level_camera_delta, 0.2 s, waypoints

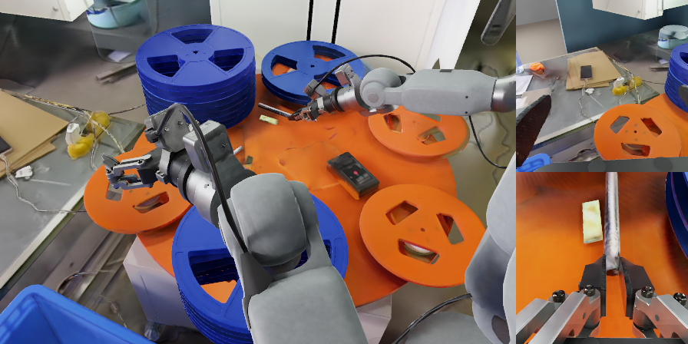R 96 779 982, -64 64 42, 54 0 84, 14. L -190 420 477, -67 27 69, 72 -1 70, 100. Camera 808, 0 72 70, 100 1 0

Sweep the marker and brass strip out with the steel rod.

R503495492500500500486
